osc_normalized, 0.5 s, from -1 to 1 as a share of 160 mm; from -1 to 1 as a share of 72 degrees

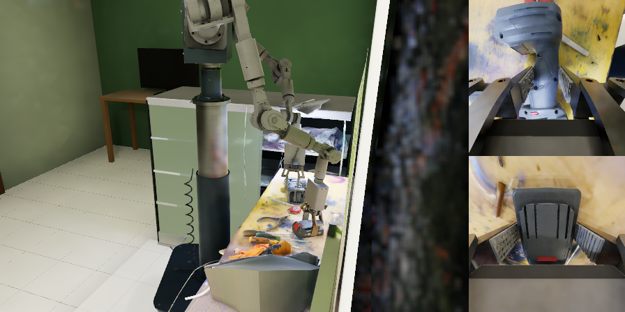R 406 -276 16, -11 -3 -99, 29 -96 0, 73. L 365 33 50, -5 -35 -94, -100 7 3, 38. Base. Camera 201 -1498 757, -6 94 -34, 100 7 0

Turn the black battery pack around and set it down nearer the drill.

[0.000, 0.000, 0.000, 0.000, 0.000, 0.000, 0.19, 0.017, 0.007, -0.004, 0.001, -0.006, -0.006, -0.99, 0.000, 0.000, 0.000]
